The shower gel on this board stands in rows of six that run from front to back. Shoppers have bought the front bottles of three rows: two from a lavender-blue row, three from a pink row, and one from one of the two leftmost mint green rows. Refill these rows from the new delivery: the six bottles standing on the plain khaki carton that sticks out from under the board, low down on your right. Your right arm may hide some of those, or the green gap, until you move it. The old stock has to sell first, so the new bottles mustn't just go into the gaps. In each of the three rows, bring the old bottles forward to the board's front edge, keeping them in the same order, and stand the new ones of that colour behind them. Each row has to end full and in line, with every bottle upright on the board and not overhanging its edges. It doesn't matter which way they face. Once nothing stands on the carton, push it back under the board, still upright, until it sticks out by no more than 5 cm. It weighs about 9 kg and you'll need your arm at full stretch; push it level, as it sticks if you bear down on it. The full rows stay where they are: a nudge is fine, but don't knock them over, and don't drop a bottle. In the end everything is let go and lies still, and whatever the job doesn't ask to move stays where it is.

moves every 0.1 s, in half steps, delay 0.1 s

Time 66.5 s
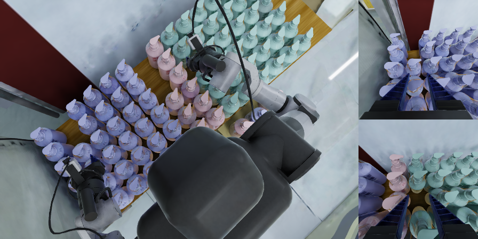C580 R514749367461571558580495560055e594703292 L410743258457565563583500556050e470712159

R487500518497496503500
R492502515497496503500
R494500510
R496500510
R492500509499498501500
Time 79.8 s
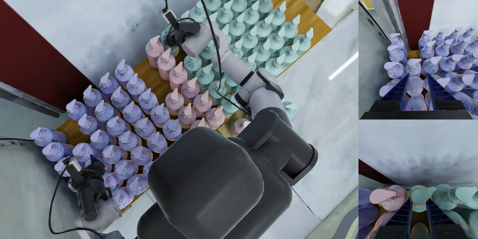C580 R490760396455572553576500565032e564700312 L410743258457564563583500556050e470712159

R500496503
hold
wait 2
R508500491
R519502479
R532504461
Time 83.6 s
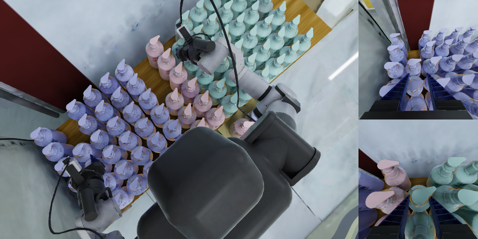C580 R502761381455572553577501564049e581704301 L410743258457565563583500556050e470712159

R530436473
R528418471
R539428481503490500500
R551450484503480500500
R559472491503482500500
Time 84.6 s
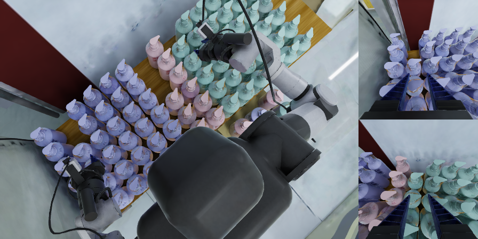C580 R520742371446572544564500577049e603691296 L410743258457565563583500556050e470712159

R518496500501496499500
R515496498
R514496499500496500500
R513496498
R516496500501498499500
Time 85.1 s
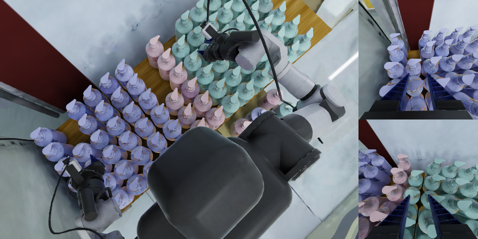C580 R524741370445572542561501579049e607689295 L410743258457565563583500556050e470712159

R511498499
R504496501
hold
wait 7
R515490489500500500507
R528482477499500499507
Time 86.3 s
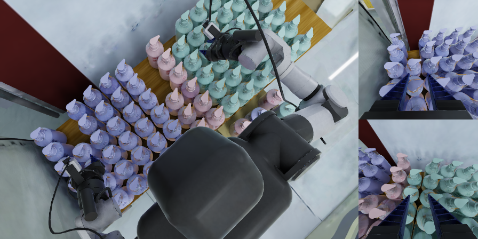C580 R526740370445572542560500580051e609687294 L410743258457565563583500556050e470712159

R543480466497502497500
R550480459497504497500
R554486454498506496500
R554494451497508495500
R555500450496508496500
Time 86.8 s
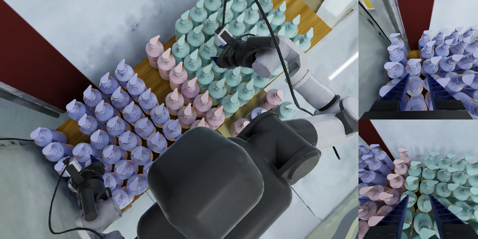C580 R536736361447574542562500579056e616682285 L410743258457565563583500556050e470712159

R554500451496508496500
R554504451496508496500
R554506451497508495500
R555508453495508493500
R554506451494508495500
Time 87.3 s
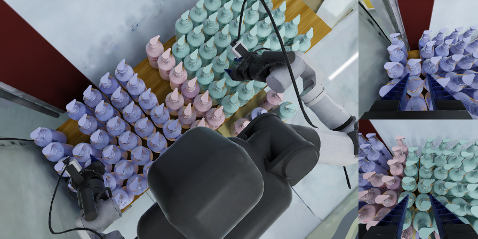C580 R551737348454578543568500574056e621677267 L410743258457565563583500556050e470712159

R554508451494510495500
R554508451494510495500
R552510450494510495500
R554512451493510493500
R554512451493510493500
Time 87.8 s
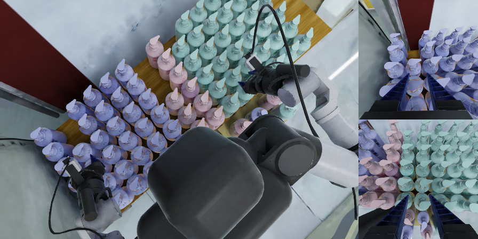C580 R565739335461582542573500568056e622671251 L410743258457565563583500556050e470712159

R555514453493512493500
R552518453491512492500
R551518454491512492500
R552524453491512495500
R552530453491512495500
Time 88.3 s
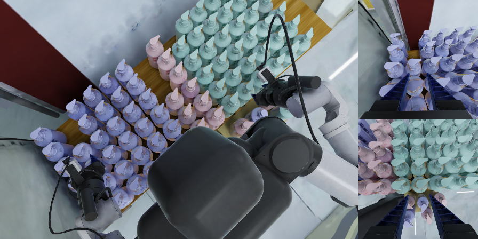C580 R578743323471587539579500561056e619665238 L410743258457565563583500556050e470712159

R548540457493514496500
R544544459494514498500
R540550461494514498500
R539554465497514497500
R534560468497514500500
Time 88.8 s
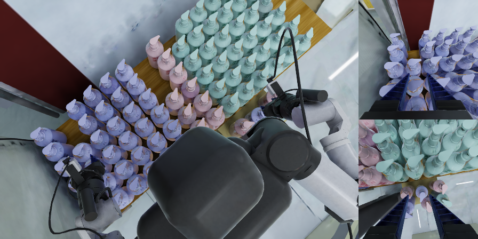C580 R590753313478590538585499552056e614665229 L410743258457565563583500556050e470712159

R531562468497514500500e491506489
R524562476500512500500e496506496
R520558475499510501500
R513542482499508501500
R509534490
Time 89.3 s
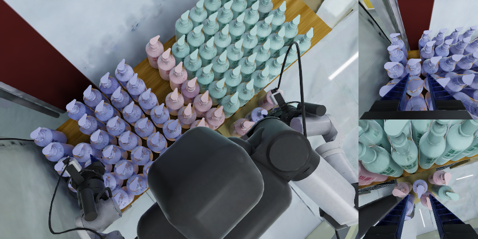C580 R597768307482590539590499543056e611667226 L410743258457565563583500556050e470712159

R508532491500504500500e505504507
R506528490500506500500e506498508
R505524491
R505520491499504501500
R503516497
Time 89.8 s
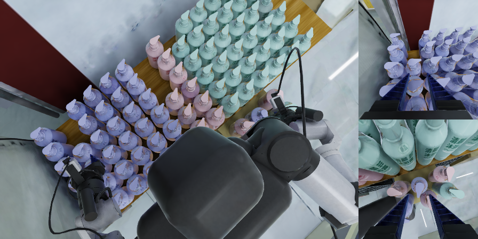C580 R599774305483590540592499540056e612669227 L410743258457565563583500556050e470712159

R501514496
R501512496
R501514496501504501500e506496508
R500514497e508496509
R501510493
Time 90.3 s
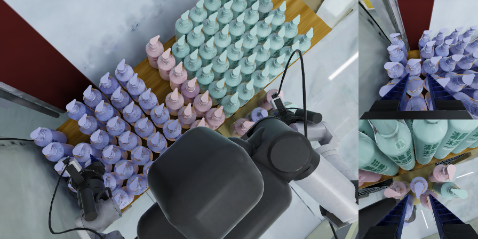C580 R599777305483590541592500538056e612669228 L410743258457565563583500556050e470712159

R503504497
hold
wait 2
R500522506
R498540511
R491548519
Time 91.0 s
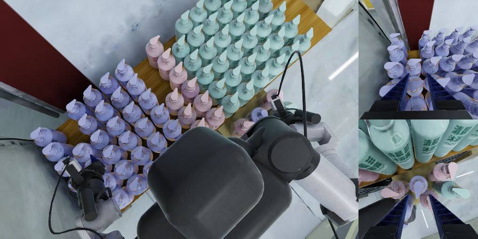C580 R600780305484590541593500538056e612671229 L410743258457565563583500556050e470712159

R490546520
R491536516
R492530512
R494526510
R492522509e504514520
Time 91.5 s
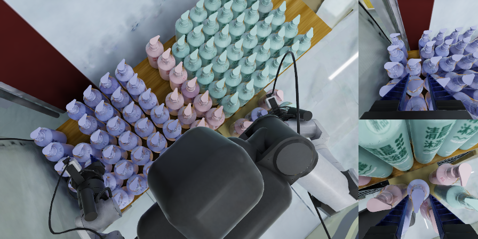C580 R598790309484590541593500538056e611679234 L410743258457565563583500556050e470712159

R493518507e505508518
R495516506
R496510504
R499504501500500500460
R499502501500500500460
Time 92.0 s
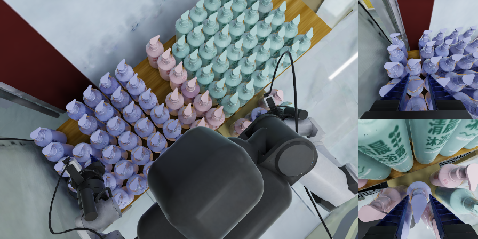C580 R598793310483590541593500538049e612682237 L410743258457565563583500556050e470712159

R499502501500500500460
R499500501500500500467
R499500501500500500467
R499500501500500500467
R499490501
R500480500
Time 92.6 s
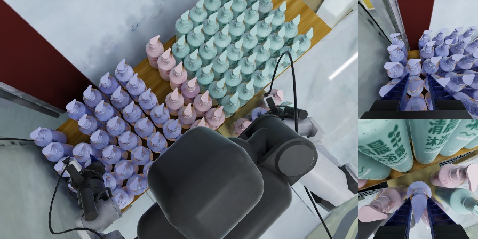C580 R597794310484590541593500538034e612682237 L410743258457565563583500556050e470712159

R499482501
R502490504
R499496504
R502496504
R502496504
R502496504
R502496504
R500498503
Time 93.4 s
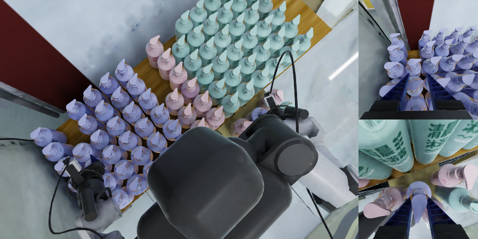C580 R597791310484590540593500538034e612680236 L410743258457565563583500556050e470712159

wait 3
R500486500
R500476500
R500446500500496500490
R500422500
R501398501500494500490
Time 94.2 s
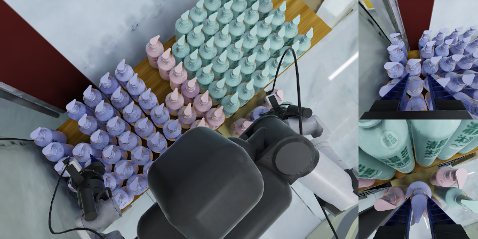C580 R597783310483590540592500539034e614674234 L410743258457565563583500556050e470712159

R500388500500494500490
R500382500500492497490
R501382499500490497490
R499380499501488499490
R501382499501488499490
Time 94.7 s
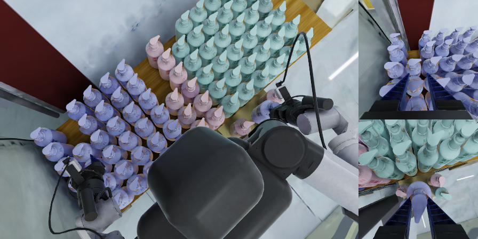C580 R597757310480590539590501544034e618653232 L410743258457565563583500556050e470712159

R500382500500484497490
R501382501500482497490
R497384503500478497490
R493384505500476497490
R481392512501468496490
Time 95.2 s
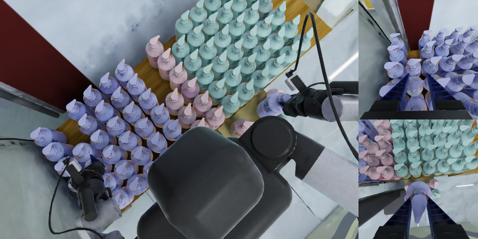C580 R594723310473590535580501560034e613626231 L410743258457565563583500556050e470712159

R471400517503464497490
R462420522501464499490
R458438527501464499490
R449456527501466499490e532516545
R446466527503468500490e536522553
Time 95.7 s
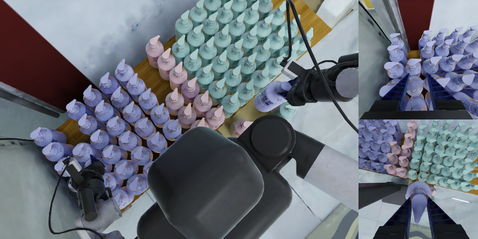C580 R583702314464590524556501583034e613621236 L410743258457565563583500556050e470712159

R439474529503466500490
R439480529500468500490
R439486529501472501490
R438492531501474501490e522514581
R435496531501474501490e518514588
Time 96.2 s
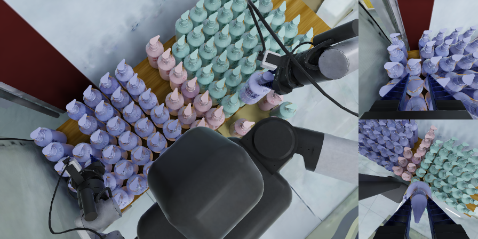C580 R567697320459590512529500596034e620621254 L410743258457565563583500556050e470712159

R434498529501474501490
R437502529501480501490
R437504529501482501490
R436504526501484501490
R435506525500488500490
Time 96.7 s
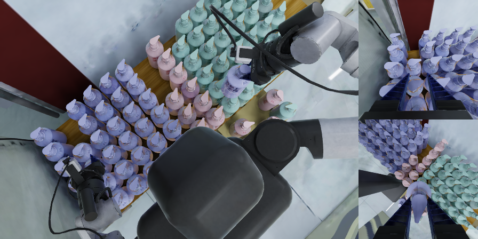C580 R549699326457590503508500600034e620622277 L410743258457565563583500556050e470712159

R435508522500492500490
R433510521501494501490
R433508521
R433506518
R433504518e464516570
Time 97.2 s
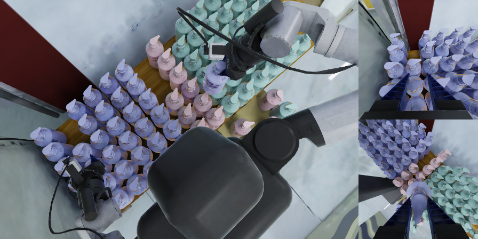C580 R531702330457590500501500600034e613621297 L410743258457565563583500556050e470712159

R430504518e460520569
R429502520
R430500518
R429496520503502500490
R428496521
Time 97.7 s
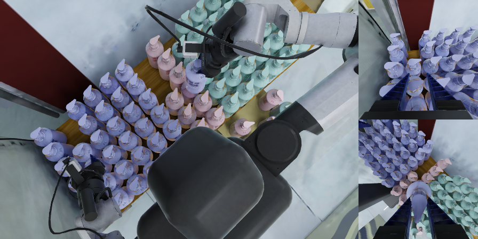C580 R514704333457590500501501600034e602625314 L410743258457565563583500556050e470712159

R426496520
R428494521501504501490
R428494521
R433494521
R458492517
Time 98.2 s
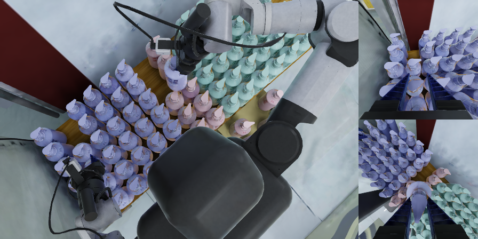C580 R497705335458591501503500600034e587628325 L410743258457565563583500556050e470712159

R464490516
R461492516e464492511
R460492515e465490509
R470492516
R481494512
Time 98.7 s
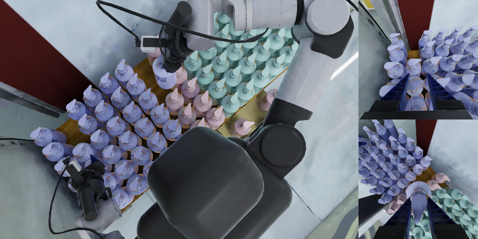C580 R486705337458591501502500600034e577628329 L410743258457565563583500556050e470712159

R484492512
R484492512
R484492512
R487492512
R487492512
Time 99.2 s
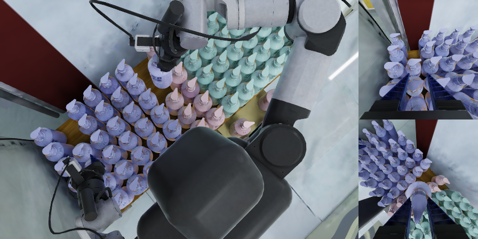C580 R482705338458591501502500600034e573628330 L410743258457565563583500556050e470712159

R485492514
R484492512
R491492510
R496492510
R498492509
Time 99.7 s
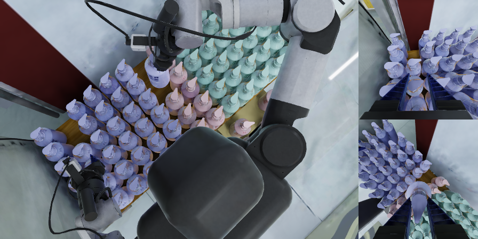C580 R480705338458591501502500600034e570629331 L410743258457565563583500556050e470712159

R498492509
R498492509
R498492509
R499494507
R500496506
R500498503
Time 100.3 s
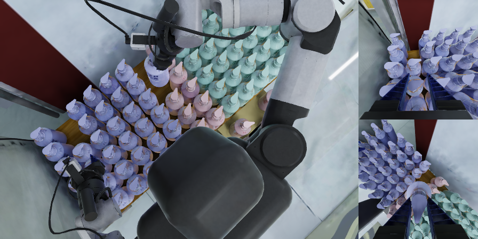C580 R480704339457590501503500600034e570628331 L410743258457565563583500556050e470712159

hold
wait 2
R497514500
R496528499
R498554496
R500572494498498496490
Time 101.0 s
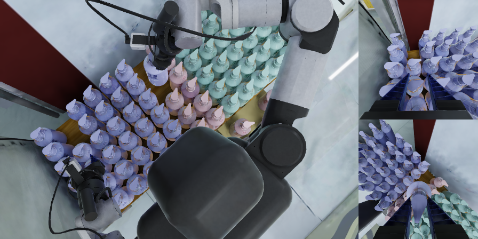C580 R479707340456590503504499600034e570630331 L410743258457565563583500556050e470712159

R502578494
R504578496
R503576497
R504578496
R504578496
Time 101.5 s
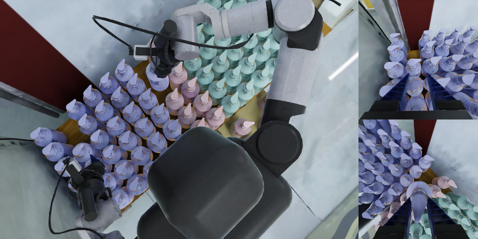C580 R478725340458591502503499600034e566636334 L410743258457565563583500556050e470712159

R504578496
R504578496
R504578496
R505576497e476526503
R504568496e476524503
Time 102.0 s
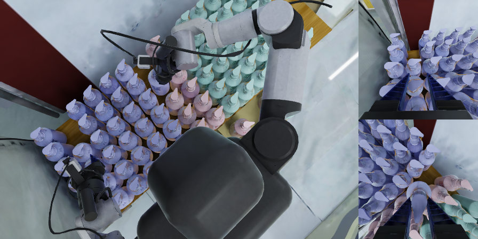C580 R478744340458591502503499600034e562644335 L410743258457565563583500556050e470712159

R503546497
R503538497
R504538496
R504536496
R503530497
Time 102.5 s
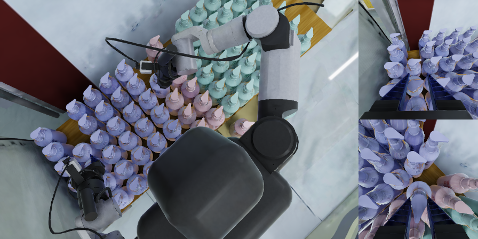C580 R479755340458591502503499600034e558649335 L410743258457565563583500556050e470712159

R501524496
R504516496
R502514494
R502516494
R502516494
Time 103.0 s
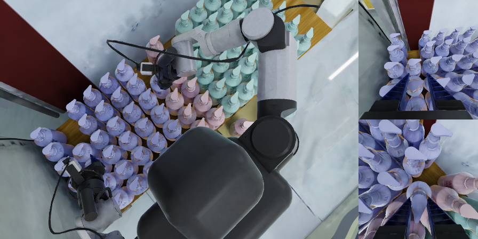C580 R479759340458591502503499600034e557651335 L410743258457565563583500556050e470712159

R504516496
R501516496
R502514494
R502510494
R502506494
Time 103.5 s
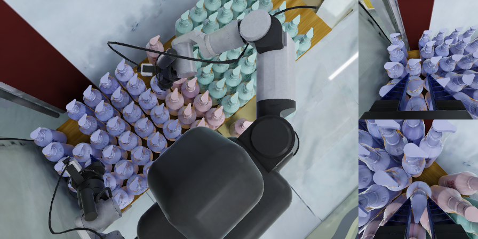C580 R479761340458591502503499600034e556653335 L410743258457565563583500556050e470712159

R502506494
R502506494
R502506494
R501504496
hold
hold
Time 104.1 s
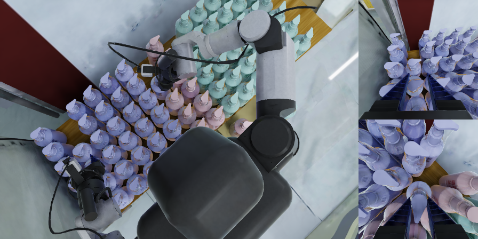C580 R479762339458591502503499600034e556653335 L410743258457565563583500556050e470712160

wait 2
L514500515500504500506
L527500530500510500506
R500502500500500500517 L541500547499514499500
R500502500500500500517 L547500552499516499500
R501500501500500500514 L550498555500518500500
R506502500 L549500554500516500500
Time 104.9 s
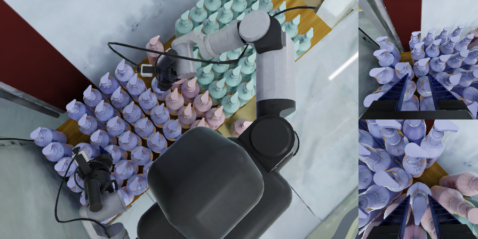C580 R478762339457591502503500600049e556653335 L419743268464565567588500547055e468714165

R504502501 L550500555499516499500
R504502501 L550500555499518499500e471506533
R513480501 L547498555499520501500e466502532
R523456499 L547500552499520501500
R527440497 L543500548499518499500
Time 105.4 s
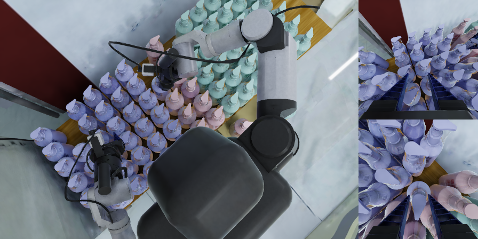C580 R481759340458591502503499600050e558651335 L432743282476566571595500533055e463716173

R527436494500500503500 L539500543499516499500
R525440496 L532500536499514501500
R535446491500502508500 L535500536500516500500e469496526
R545448489500504516500 L539500540499518499500e463494529
R540464485499502513500 L529500534499516501500
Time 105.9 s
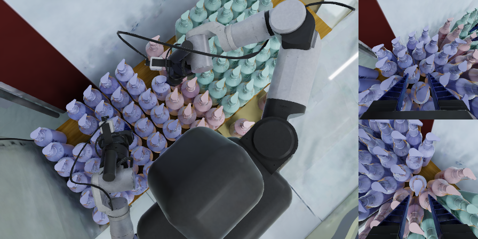C580 R489744339454589503505499600050e572641333 L442743292487566574598499518055e458716182

R546472482500504516506 L535500539499520501500
R554472478500506521506 L545502548499524499500
R567478476500506524500 L549498554499528499500
R566480471500506524500 L549500554499530501500
R570486469500508521500 L546500554499530501500
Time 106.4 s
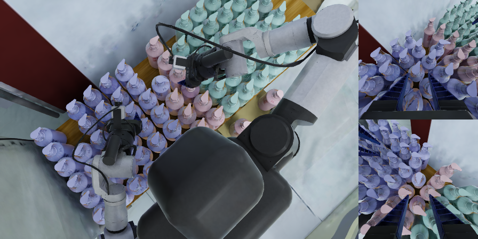C580 R502735336438578508510498600056e592634324 L453742304503567574600500497055e452714192

R569488468500506521500 L549500554497530500500e462476557
R573490463500506521500 L546498554499528501500e464472559
R574492462501506523500e600528402 L544500553499530501500
R572490449500506527500e608542385 L544510553499528501500
R571496435498506530500e600546375 L540518554499524501500
